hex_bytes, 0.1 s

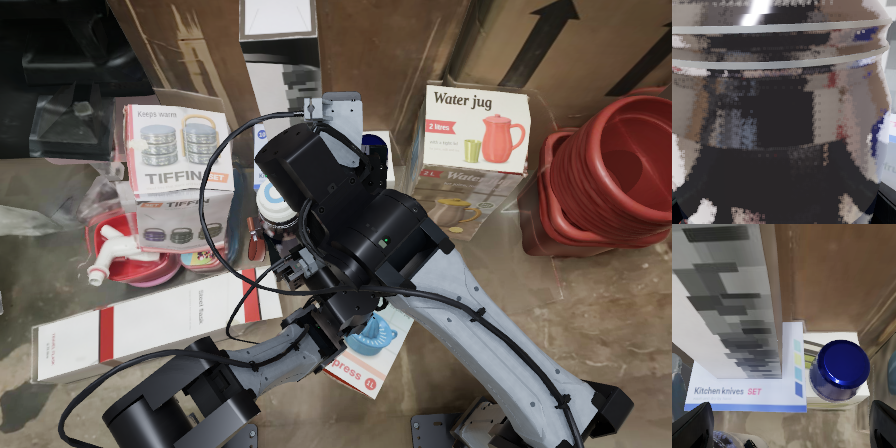R -4 526 292, -4 61 79, 100 0 5, 76. L -76 688 255, -57 1 82, 82 2 57, 73. Camera 870, 0 94 35, 100 0 0

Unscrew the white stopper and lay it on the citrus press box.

8087697C98358047C63AC800800800800800800630
